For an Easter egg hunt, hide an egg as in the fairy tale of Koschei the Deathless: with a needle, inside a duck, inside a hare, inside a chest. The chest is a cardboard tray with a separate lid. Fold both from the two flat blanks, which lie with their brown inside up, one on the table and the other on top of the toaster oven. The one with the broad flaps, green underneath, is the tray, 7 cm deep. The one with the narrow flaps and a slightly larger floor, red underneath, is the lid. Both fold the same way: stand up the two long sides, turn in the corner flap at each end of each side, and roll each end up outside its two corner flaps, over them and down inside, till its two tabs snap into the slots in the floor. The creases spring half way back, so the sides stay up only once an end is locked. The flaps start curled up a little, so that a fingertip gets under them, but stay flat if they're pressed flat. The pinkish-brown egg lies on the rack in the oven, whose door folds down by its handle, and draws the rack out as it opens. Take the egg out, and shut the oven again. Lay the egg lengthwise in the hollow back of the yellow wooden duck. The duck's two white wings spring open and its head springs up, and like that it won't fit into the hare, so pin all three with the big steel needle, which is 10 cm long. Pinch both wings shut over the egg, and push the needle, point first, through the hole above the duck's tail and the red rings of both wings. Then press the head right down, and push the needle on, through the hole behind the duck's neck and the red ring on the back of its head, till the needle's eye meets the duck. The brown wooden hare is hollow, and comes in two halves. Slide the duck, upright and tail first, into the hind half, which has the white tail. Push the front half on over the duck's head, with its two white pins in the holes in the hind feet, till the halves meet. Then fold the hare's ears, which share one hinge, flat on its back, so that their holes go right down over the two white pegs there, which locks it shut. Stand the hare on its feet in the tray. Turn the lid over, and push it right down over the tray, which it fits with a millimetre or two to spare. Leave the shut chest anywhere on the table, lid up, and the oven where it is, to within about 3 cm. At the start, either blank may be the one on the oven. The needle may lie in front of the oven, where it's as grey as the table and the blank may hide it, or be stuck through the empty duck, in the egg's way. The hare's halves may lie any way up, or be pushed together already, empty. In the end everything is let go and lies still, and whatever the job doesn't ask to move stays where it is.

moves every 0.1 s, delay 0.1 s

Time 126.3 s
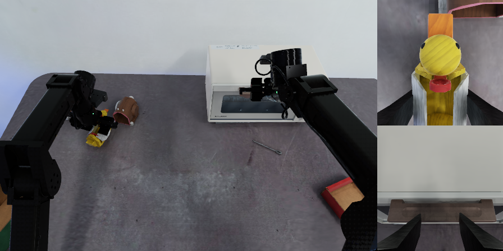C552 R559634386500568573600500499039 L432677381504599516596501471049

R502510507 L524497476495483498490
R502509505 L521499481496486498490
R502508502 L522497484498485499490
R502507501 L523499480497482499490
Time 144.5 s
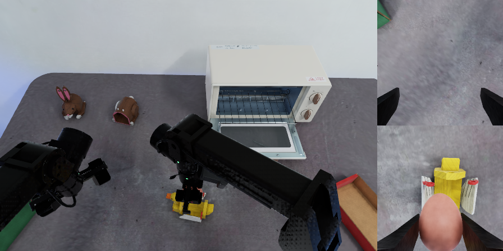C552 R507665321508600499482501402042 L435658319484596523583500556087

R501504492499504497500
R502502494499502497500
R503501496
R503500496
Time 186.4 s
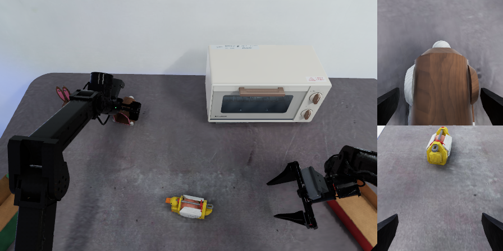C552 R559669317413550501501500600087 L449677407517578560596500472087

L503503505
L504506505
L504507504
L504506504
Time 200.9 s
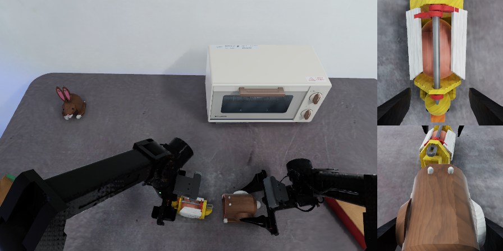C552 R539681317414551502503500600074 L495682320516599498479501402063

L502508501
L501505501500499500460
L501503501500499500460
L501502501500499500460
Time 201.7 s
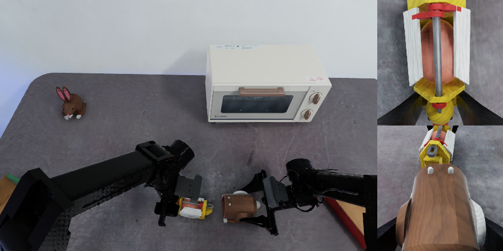C552 R539681317414551502503500600074 L495683320516599498479501402036

L501502501
hold
hold
hold
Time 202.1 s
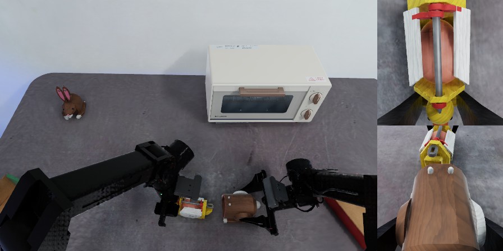C552 R539681317414551502502500600074 L495683320517599498479501402036

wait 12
R500502500 L503496500500498501490
R500503500 L505491500500497501490
R500503500 L508491498501494502490
R501503500 L509492497500493502490
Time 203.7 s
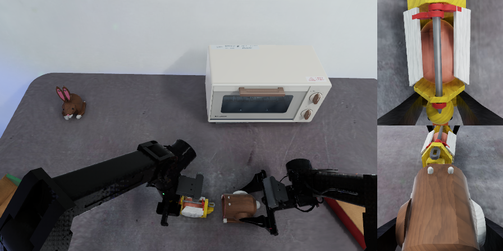C552 R539681317413550502503500600074 L496683320516599498482501402036

R501503499 L509494496500493503490
R501503499 L505495498500495502490
R501503499 L505495498500496502490
R501503499 L506494498500495501490
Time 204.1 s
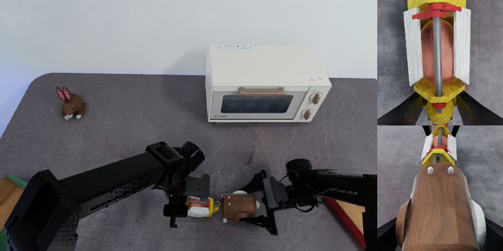C552 R539681317413550502503500600074 L499682319513599500490501401036

R501503500 L507494497501494502490
R501503500 L507494498501494502490
R501503500 L505495499500496501490
R501502500 L502495499
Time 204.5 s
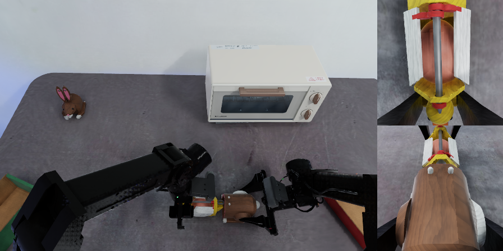C552 R539681317413550502503500600074 L502682319511599501496501400036

R501502500 L500495499
L500495499
L500495499
L500495499
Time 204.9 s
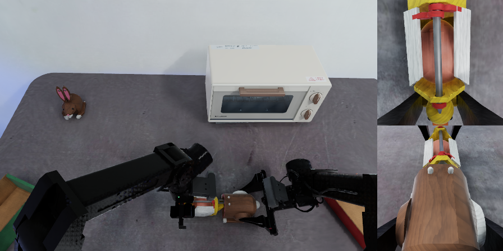C552 R539681317413549502503500600074 L502682319510599501498501400036

L500496500
L501496500
L501497500
L501498500
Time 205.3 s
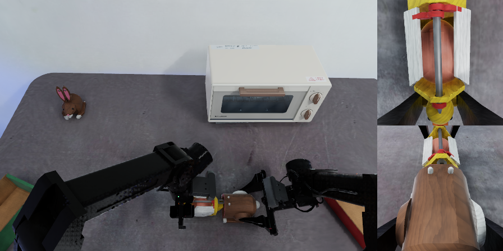C552 R539681317413549502503500600074 L502681318510599500498501400036

hold
hold
L503500500501501501490
L507500500
L509501501500502501490
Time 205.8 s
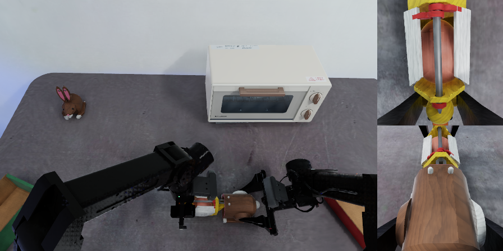C552 R539681317413549502503500600074 L503680318510599501497502400036

L507503501
L506503500
L506503499
L504502500
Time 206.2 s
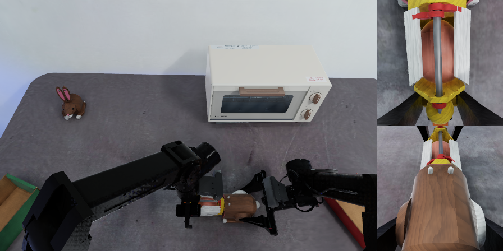C552 R539681317413549502503500600074 L506680319510600501495501400036

L504501500
L503500500
L503499500
L504501500500501499490
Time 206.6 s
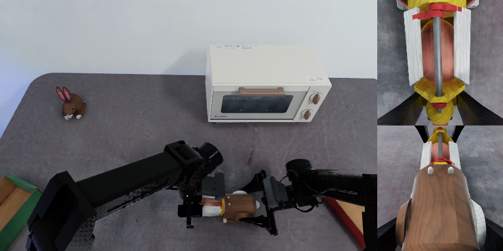C552 R539681317413549502503500600074 L507680319509600501495501400036

L506502500500501497490
L507503500500501496490
L508504500500500496490
L507503499500500496490
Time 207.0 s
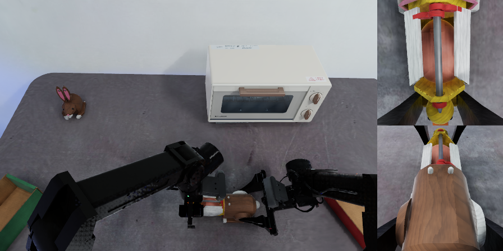C552 R539681317413549502503500600074 L508681319511599501495502400036

L508503499500500497490
L508503499500500497490
L509503500500500497490
L508503500499500497490
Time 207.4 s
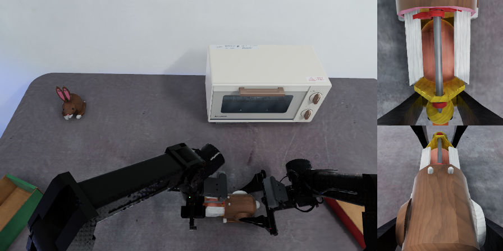C552 R539681317413549502503500600074 L510681318513599502495502400036

L505502500
L503502500
L502502500
L502501500
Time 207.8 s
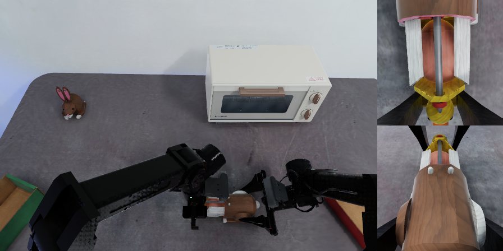C552 R539681317413549502503500600074 L511682318514599501495502400036

L502501500
L502501501
hold
hold
hold
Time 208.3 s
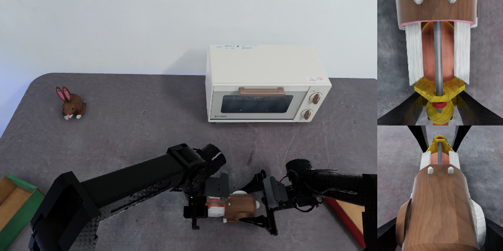C552 R539681317413549502503500600074 L512682318515599501495501400036

hold
L506501500
L513501499
L515500498
L513500498
L509500499500500500490
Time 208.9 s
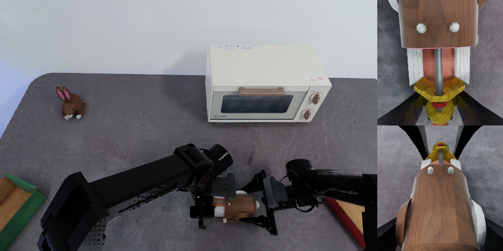C552 R539681317413549502503500600074 L516682319516599501495501400036

L504500499
L504500499
L506500499
L508500499
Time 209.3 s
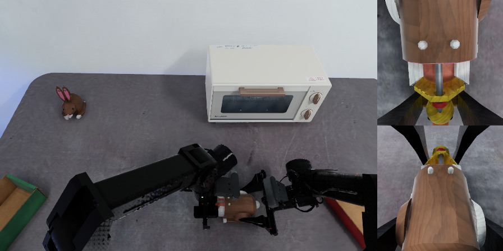C552 R539681317413549502503500600074 L519682319516599501495501400036

L508500499
L506500499
L503500499
L503500499
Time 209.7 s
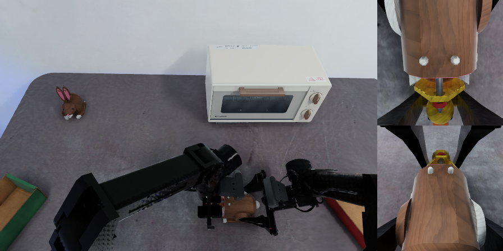C552 R539681317413549502503500600074 L520682319516599500496501400036

L503500499
L502500500
L502500500
L502500500
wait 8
L501500500
L500500500500500500518
L500500500500500500518
L500500500500500500515
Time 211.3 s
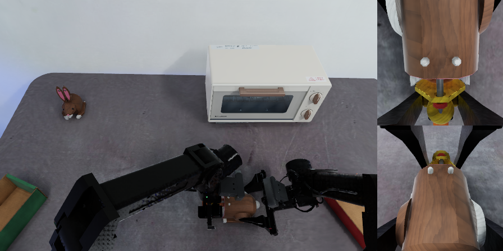C552 R539681317413549502502500600074 L521682319517599502496502400043

L495501496
L493501497498500503500
L493501498
L495501499
